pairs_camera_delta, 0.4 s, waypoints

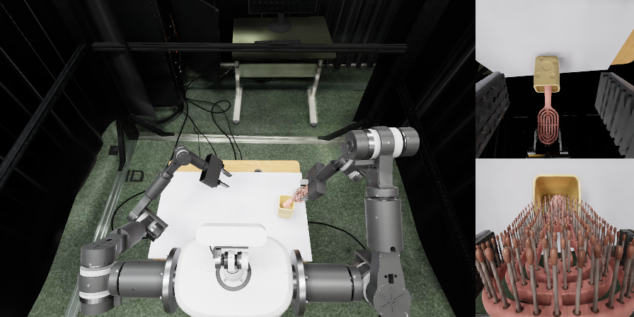R 306 150 1276, -30 50 81, 14 -82 56, 73. L -50 107 1359, 70 49 52, 18 -82 54, 56. Camera 1387, -3 -57 -82

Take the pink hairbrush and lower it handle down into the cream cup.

R: position x=-3 y=+27 z=+36 rotation rx=-0.5 ry=-0.7 rz=+0.4 grip=-40 | L: position x=+3 y=-2 z=-1 rotation rx=+0.0 ry=+0.2 rz=+0.1 grip=-1
